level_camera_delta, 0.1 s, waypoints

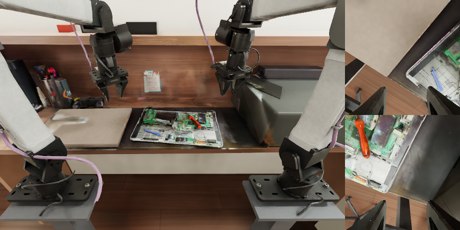R 201 236 530, -3 100 9, 93 -1 37, 40. L -205 244 503, -6 99 12, 77 -3 63, 40. Camera 417, 0 54 84, 100 0 0

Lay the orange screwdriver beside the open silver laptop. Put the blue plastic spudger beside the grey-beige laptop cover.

R451545505497500499490 L554554495491463493487
